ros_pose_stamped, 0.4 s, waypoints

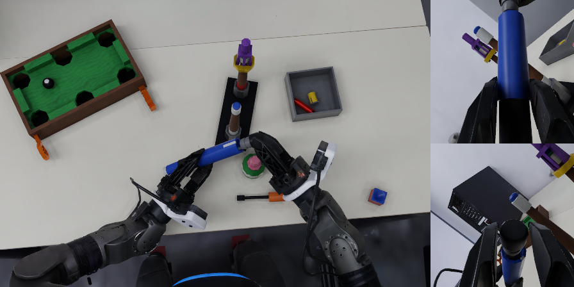R 285 -99 169, 79 57 21, 50 -40 -77, 23. L 276 -1 110, 68 -71 18, -34 -52 -78, 27. Camera 75 -3 946, 26 -3 -96, -10 -100 0
right_pose: {position: {x: 0.2849, y: -0.0995, z: 0.1692}, orientation: {x: -0.620, y: 0.089, z: -0.561, w: 0.541}}
right_gripper: {position: 0.0234}
left_pose: {position: {x: 0.2755, y: -0.0012, z: 0.1100}, orientation: {x: -0.415, y: 0.486, z: -0.768, w: 0.041}}
left_gripper: {position: 0.0274}

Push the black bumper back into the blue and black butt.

right_pose: {position: {x: 0.2842, y: -0.0977, z: 0.1693}, orientation: {x: -0.622, y: 0.087, z: -0.560, w: 0.540}}
right_gripper: {position: 0.0000}
left_pose: {position: {x: 0.2754, y: -0.0011, z: 0.1098}, orientation: {x: -0.414, y: 0.486, z: -0.769, w: 0.040}}
left_gripper: {position: 0.0000}
